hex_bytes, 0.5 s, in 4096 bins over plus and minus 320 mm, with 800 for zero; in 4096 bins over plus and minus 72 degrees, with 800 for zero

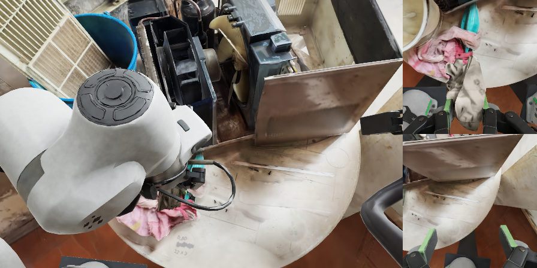R 293 441 210, -3 94 34, 100 0 8, 91. L -88 558 141, 1 100 0, 100 -1 -6, 41. Camera 844, -5 91 42, 100 6 0

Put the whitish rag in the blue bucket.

800800800800800800004A6D5CF6CF806816563F90
